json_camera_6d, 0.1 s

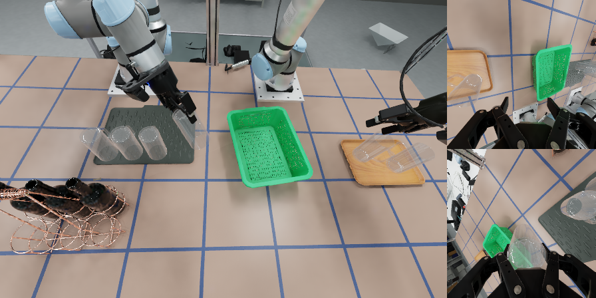R -117 -95 591, 35 65 67, -71 -28 64, 72. L 467 -64 581, -46 23 86, -88 -22 -42, 87. Camera 710, 6 -50 -86
{"right": {"position": [-0.117, -0.095, 0.591], "rotation": [-0.613, 0.700, -0.366, -0.710, -0.285, 0.644], "gripper": 0.072}, "left": {"position": [0.467, -0.064, 0.581], "rotation": [-0.094, 0.949, -0.301, -0.882, -0.220, -0.418], "gripper": 0.087}}

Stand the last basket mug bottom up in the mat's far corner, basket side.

{"right": {"position": [-0.160, -0.067, 0.651], "rotation": [-0.610, 0.675, -0.415, -0.792, -0.507, 0.339], "gripper": 0.032}, "left": {"position": [0.577, -0.048, 0.655], "rotation": [0.177, 0.898, -0.403, -0.967, 0.084, -0.239], "gripper": 0.088}}
